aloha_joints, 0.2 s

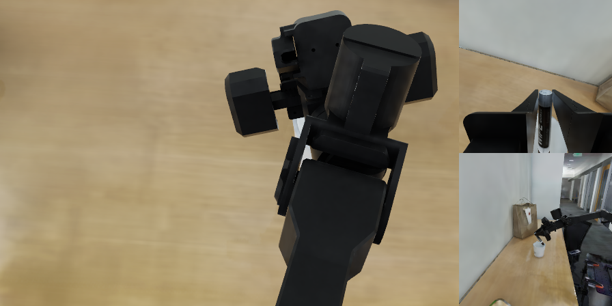R joints -2 110 90 -7 -17 -22, 570 36 189, 86 28 -43, 39 -90 20, 15. Camera 154 8 768, 43 13 -89, 28 -96 0
[-0.027, 1.928, 1.571, -0.119, -0.305, -0.377, 0.17]

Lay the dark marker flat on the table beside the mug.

[-0.019, 1.902, 1.592, -0.163, -0.297, -0.373, 0.07]
